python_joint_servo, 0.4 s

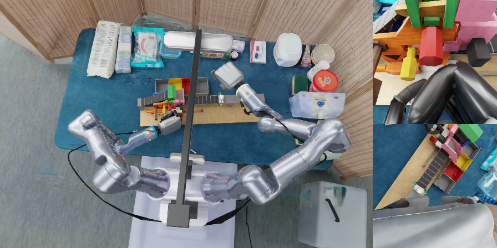R joints 53 -45 29 -121 -43 34 -46, 430 -104 291, 6 28 -96, 69 68 24, 20, tips -11 101 115, -23 126 133, -28 81 85, -45 82 78, -63 85 73. L joints -45 -90 13 -94 87 67 99, 339 100 71, 70 10 -70, 14 -99 0, 22, tips -5 93 118, 14 117 145, 16 84 79, 34 89 74, 51 87 66. Camera -70 -10 1304, 29 3 -96, 9 -100 0
right.servo_j([0.919, -0.781, 0.498, -2.120, -0.745, 0.586, -0.802])
right.gripper.move(0.020)
right.move_thumb(-0.011, 0.101, 0.115)
right.move_index(-0.023, 0.126, 0.133)
right.move_middle(-0.028, 0.081, 0.085)
right.move_ring(-0.045, 0.082, 0.078)
right.move_little(-0.063, 0.085, 0.073)
left.servo_j([-0.782, -1.572, 0.229, -1.648, 1.526, 1.168, 1.736])
left.gripper.move(0.022)
left.move_thumb(-0.005, 0.093, 0.118)
left.move_index(0.014, 0.117, 0.145)
left.move_middle(0.016, 0.084, 0.079)
left.move_ring(0.034, 0.089, 0.074)
left.move_little(0.051, 0.087, 0.066)

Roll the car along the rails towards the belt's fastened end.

right.gripper.move(0.025)
right.move_thumb(-0.010, 0.101, 0.114)
right.move_index(-0.023, 0.125, 0.133)
left.servo_j([-0.765, -1.553, 0.248, -1.640, 1.553, 1.186, 1.714])
left.gripper.move(0.019)
left.move_thumb(-0.005, 0.093, 0.119)
left.move_index(0.014, 0.118, 0.145)
